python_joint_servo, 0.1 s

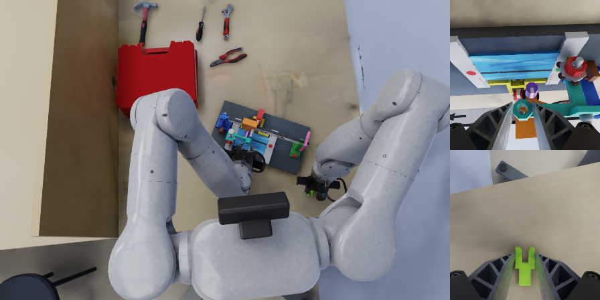R joints 24 -61 -96 -121 -14 -7 8, 151 -278 15, -25 6 -97, 22 97 0, 19. L joints -8 -97 55 -120 56 46 -64, 333 -63 101, 71 -30 -64, 42 90 4, 20. Camera 22 50 1057, 30 -3 -95, -10 -99 0
right.servo_j([0.414, -1.058, -1.672, -2.107, -0.247, -0.128, 0.145])
right.gripper.move(0.019)
left.servo_j([-0.138, -1.699, 0.954, -2.099, 0.977, 0.808, -1.118])
left.gripper.move(0.020)

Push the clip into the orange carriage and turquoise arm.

right.gripper.move(0.000)
left.servo_j([-0.138, -1.697, 0.948, -2.098, 0.976, 0.806, -1.117])
left.gripper.move(0.000)
